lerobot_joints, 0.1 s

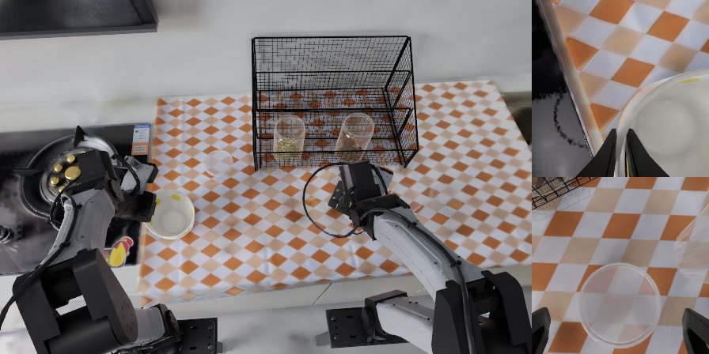R joints 10 72 35 -28 21 38, 275 -241 59, 46 -28 -85, -53 -85 -1, 97. L joints 19 84 51 -40 15 33, 299 285 69, 34 -16 -93, -29 -96 5, 9. Camera -46 19 827, 47 -3 -88, -7 -100 0
{"right_j1.pos": 10.5, "right_j2.pos": 71.8, "right_j3.pos": 35.0, "right_j4.pos": -27.9, "right_j5.pos": 20.8, "right_j6.pos": 37.7, "right_grip.pos": 99, "left_j1.pos": 18.6, "left_j2.pos": 84.5, "left_j3.pos": 51.5, "left_j4.pos": -40.2, "left_j5.pos": 14.8, "left_j6.pos": 32.6, "left_grip.pos": 9}

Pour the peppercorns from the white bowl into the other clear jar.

{"right_j1.pos": 10.5, "right_j2.pos": 72.0, "right_j3.pos": 35.1, "right_j4.pos": -27.3, "right_j5.pos": 22.5, "right_j6.pos": 38.5, "right_grip.pos": 100, "left_j1.pos": 18.9, "left_j2.pos": 85.7, "left_j3.pos": 50.5, "left_j4.pos": -42.6, "left_j5.pos": 16.5, "left_j6.pos": 31.9, "left_grip.pos": 0}
